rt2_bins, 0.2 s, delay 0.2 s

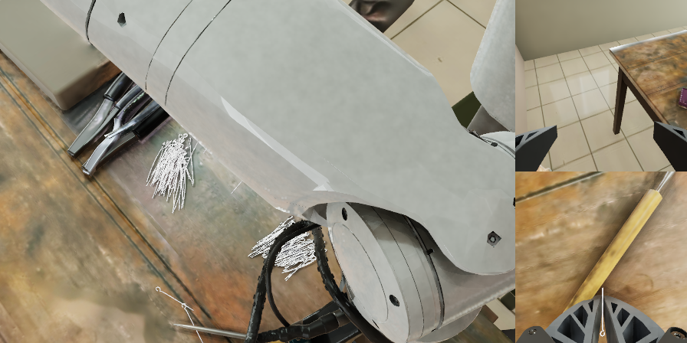R 208 22 14, 0 0 -100, -30 -95 0, 1. L 254 423 289, 76 -30 -58, -37 -93 -1, 90. Camera 356 36 538, -30 -34 -89, -75 66 0

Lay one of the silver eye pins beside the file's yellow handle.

0 128 128 129 128 128 128 215 128 128 128 128 128 128 0
